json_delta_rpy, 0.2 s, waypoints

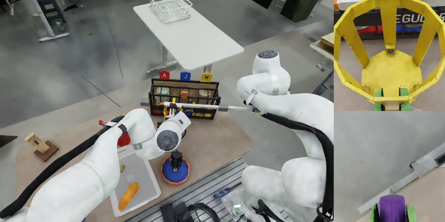R 329 -629 181, -14 -22 -97, -85 52 0, 24. L 456 -201 164, 57 -36 -74, -53 -85 1, 17. Camera 21 49 943, 53 -27 -80, -45 -89 0

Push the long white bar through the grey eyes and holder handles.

{"right": {"rotation": {"roll": -0.1, "pitch": -0.1, "yaw": 0.0}, "grip": 0.01}, "left": {"position": {"x": -14.0, "y": -29.0, "z": -1.7}, "rotation": {"roll": 0.0, "pitch": -0.1, "yaw": 0.2}, "grip": 0.01}}
